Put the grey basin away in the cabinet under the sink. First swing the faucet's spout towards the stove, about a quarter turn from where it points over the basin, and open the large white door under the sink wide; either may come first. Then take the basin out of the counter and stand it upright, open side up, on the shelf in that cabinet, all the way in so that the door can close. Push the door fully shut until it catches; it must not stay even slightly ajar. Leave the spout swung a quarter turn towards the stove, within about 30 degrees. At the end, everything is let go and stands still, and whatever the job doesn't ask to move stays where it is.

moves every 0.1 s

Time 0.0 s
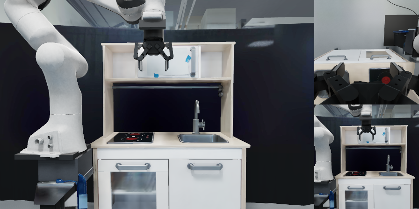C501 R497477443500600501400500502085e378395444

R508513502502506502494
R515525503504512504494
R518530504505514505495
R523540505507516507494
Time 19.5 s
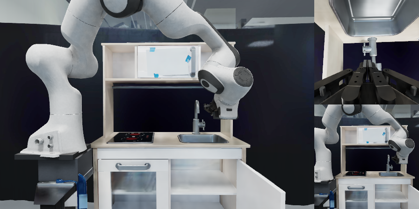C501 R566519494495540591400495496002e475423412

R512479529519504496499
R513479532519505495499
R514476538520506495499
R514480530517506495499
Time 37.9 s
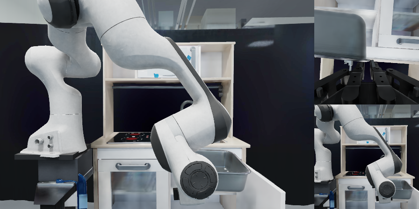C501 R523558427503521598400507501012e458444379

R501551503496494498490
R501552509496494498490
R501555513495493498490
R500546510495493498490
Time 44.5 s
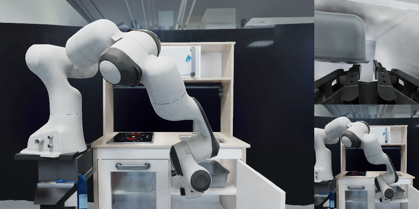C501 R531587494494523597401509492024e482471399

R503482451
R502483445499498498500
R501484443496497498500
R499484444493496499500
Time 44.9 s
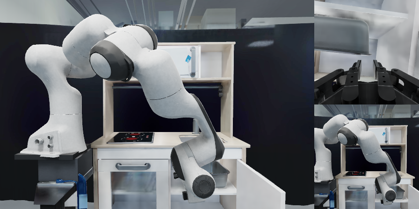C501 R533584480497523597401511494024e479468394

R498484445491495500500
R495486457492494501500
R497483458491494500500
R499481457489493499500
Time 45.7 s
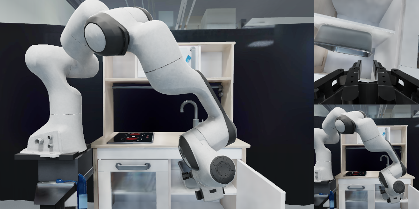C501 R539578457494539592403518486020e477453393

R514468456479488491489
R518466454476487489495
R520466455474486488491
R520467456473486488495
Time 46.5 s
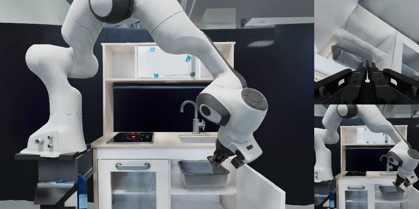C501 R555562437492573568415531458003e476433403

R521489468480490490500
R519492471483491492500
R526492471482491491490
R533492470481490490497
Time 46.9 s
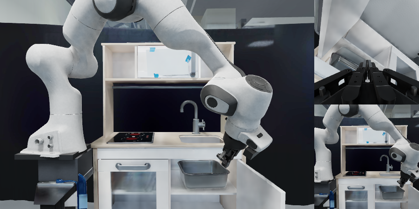C501 R562560431495583556421531447002e477430407

R530494473483491491497
R534494474483491490500
R538496473482491489500
R536497474483492490500
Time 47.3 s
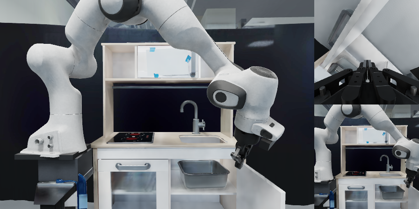C501 R572559426500590543429531436002e479431411

R539499474482492490499
R543501474482491490499
R540502476484492491499
R544503475483492490499
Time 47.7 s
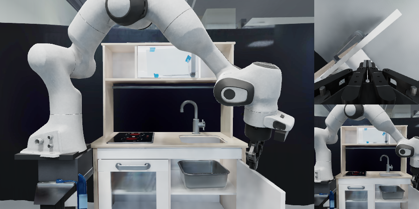C501 R582559421506595530437527427002e482433415

R547503473482491489499
R543502474484492490499
R545502475483492489499
R548501473482492488499
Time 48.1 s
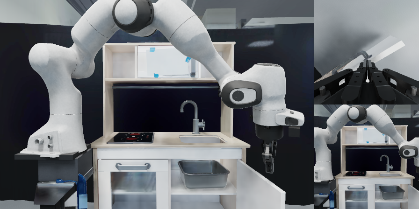C501 R593560416514598517446522419002e486438419

R544500475484492490499
R538511478485493491499
R533519480487494492499
R528523481488495492499
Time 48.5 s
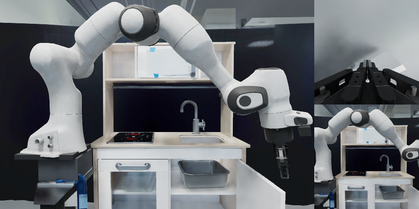C501 R602564412521597506453516413002e489444422

R520524484491496494499
R514520487494498496499
R510514488495498497499
R509508489496499498499
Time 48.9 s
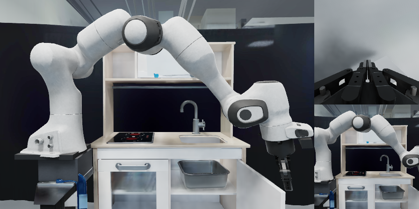C501 R603573411523597504454515412002e491451422

R508504489496499498499
R508502490496499498499
R508502491496499498499
R508503491496499498499
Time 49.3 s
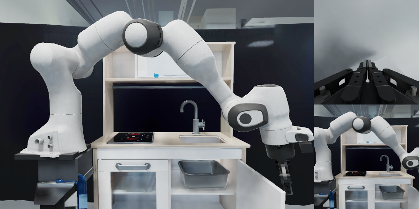C501 R603575411523597504454515412002e492454422

R508503491496499497499
R508501491496499497499
R508499491496499498499
R508496491496499498499
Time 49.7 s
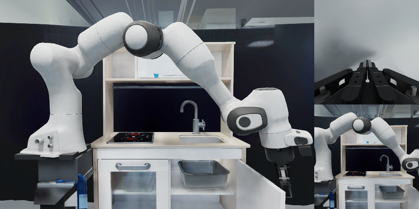C501 R603577411524597504454515412002e492455422

R509494491496499498499
R509493491496499498499
R508494491496499498499
R507495492496499498499
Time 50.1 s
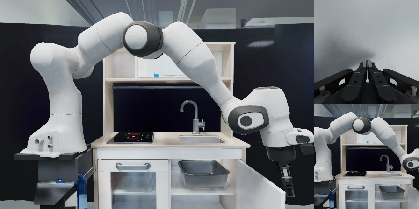C501 R604576409525597502456513411002e492455422

R504498495
R502500498
hold
hold
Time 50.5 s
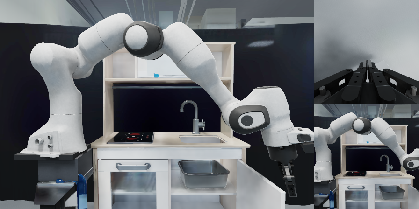C501 R605576408526597501457512411002e492455422

hold
hold
hold
hold
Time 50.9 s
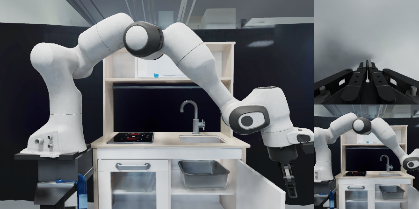C501 R605576408526597500456512411002e492455423

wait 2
R484499500500503501499
R469499499500506502499
R454499499500508504499
R455497500500506504499
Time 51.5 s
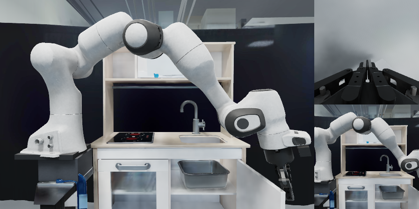C501 R601578407526597499451512414002e492453423

R449492503501508507499
R444490505501510510499
R440489506501512511499
R436489510502513513499
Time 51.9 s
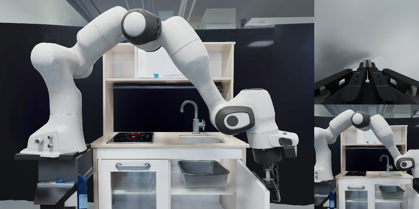C501 R590578407519598496442508419002e490446424

R433489513503514514499
R433490515504514515499
R433490518505514515499
R434489522507515514499
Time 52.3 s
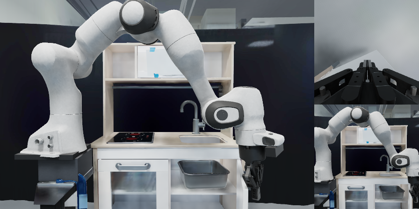C501 R576578409507600496431502428002e488438426

R436489524507515513499
R437489528509515513499
R438489531509516513499
R440489533510515512499
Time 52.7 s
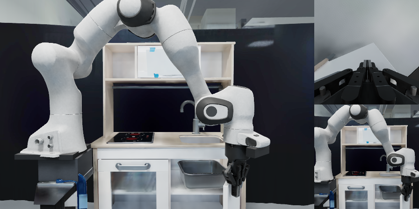C501 R562578414496600501421497439002e486432428

R442489538511515511499
R444489541513515511499
R446488543513515510499
R449488545514516509499
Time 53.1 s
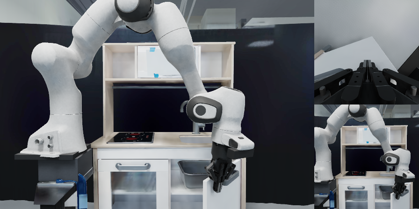C501 R550579423488599510413494451002e484428428

R450487546515516508499
R452487546515515507499
R455486547516515506499
R458486549516516506499
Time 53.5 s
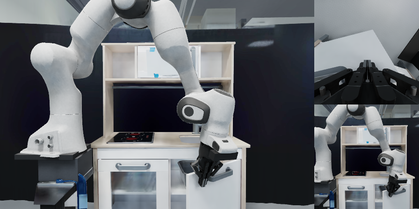C501 R540579435484596523407494463002e481425426

R461486548515515505499
R464486549515515503499
R467486550515516502499
R471487544513514501499
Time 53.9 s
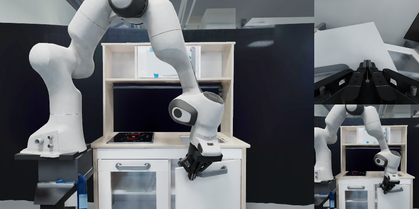C501 R533578449486591538403494478002e480424423

R473487542513512500499
R476488540512511499499
R481489530510508498499
R483491527509507498499
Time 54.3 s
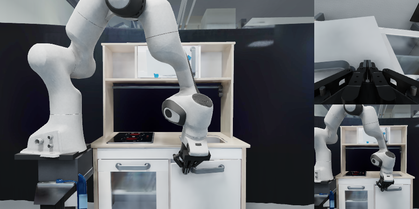C501 R529576459490587548401495488002e478423419

R485493525508507498499
R487495520507505498499
R488496520507504498499
R488497520507504498499
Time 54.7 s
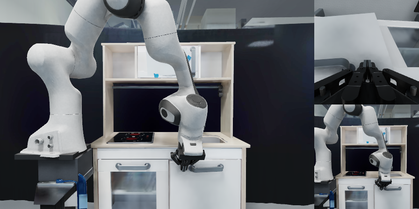C501 R528576463494585552400496494002e477424417

R489497519507504497499
R489497515505502498499
R489497514505502498499
R489497514505502498499
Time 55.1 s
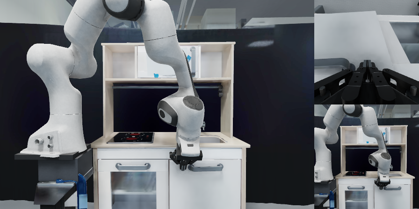C501 R527576466496584554400497497002e477425415

R489496515505503498499
R489496518506502498499
R489496520506502498499
R489496519506501498499
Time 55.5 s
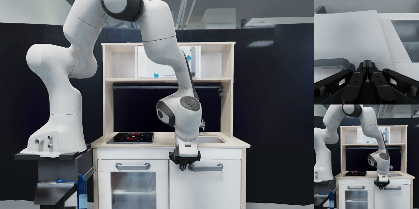C501 R527576467499583555400498501002e477426413

R489496518505500499499
R490496517505499499499
R490496515504499499499
R490496513504499499499
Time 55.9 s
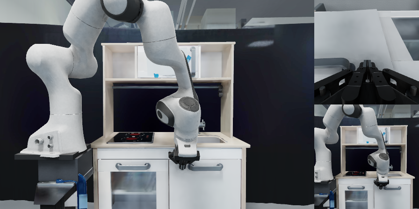C501 R527576469499583556400499501002e477426412

R490496511504499499499
R491497507503499499499
R493498501
R495498500
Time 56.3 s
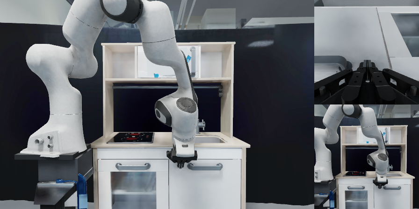C501 R525575471500581559400499500002e477426411

R497499500
hold
hold
hold
hold
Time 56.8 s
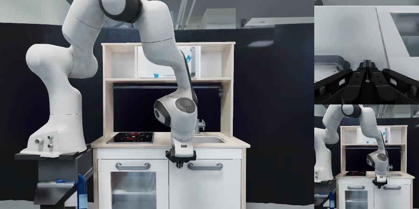C501 R524575471500581559400499500002e476426411

R503488486500500500527
R504476473500500500527
R506464460500500500540
R505455450499500500540
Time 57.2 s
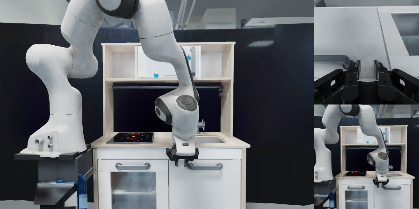C501 R527571466501580561400500502033e473423410

R502451445498499501540
R498450445497498501540
R493464461497497502534
R490478477496497503522
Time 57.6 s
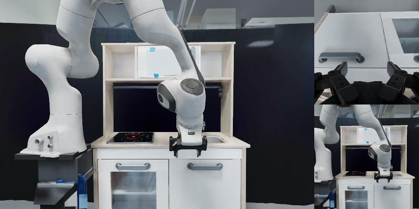C501 R530558452504579561400502503080e465413411

R488491490496496503510
R488498497497497504500
R490500498497497504500
R492499497497497503500
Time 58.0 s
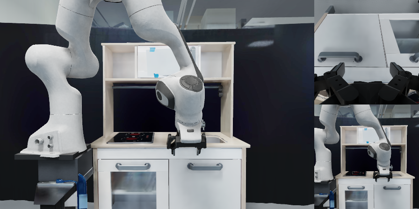C501 R528557452502580560400502502085e463411412

R495498496498498503500
R497497496498499502500
R498497497
R500497498
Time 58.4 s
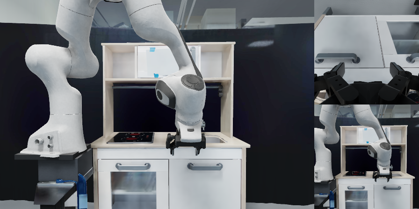C501 R527557451500581559400500500085e463410412

hold
hold
hold
hold
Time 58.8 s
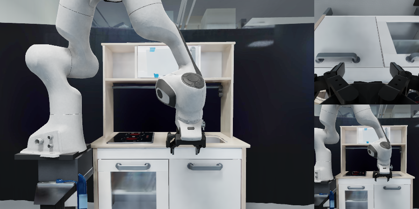C501 R527556451500581559400499500085e463410413

hold
hold
hold
hold
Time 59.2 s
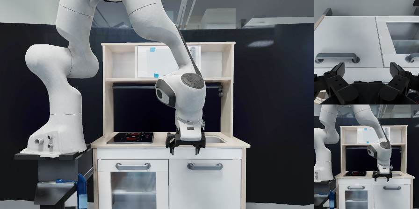C501 R527557451500581559400499500085e463410413

hold
hold
hold
hold
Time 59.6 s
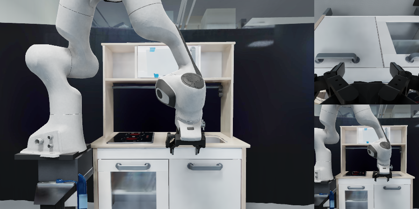C501 R527557451500581559400499500085e463410413

hold
hold
hold
hold
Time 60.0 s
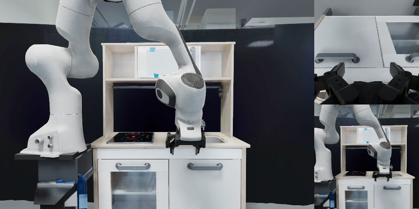C501 R527557451500581559400499500085e463410413

done
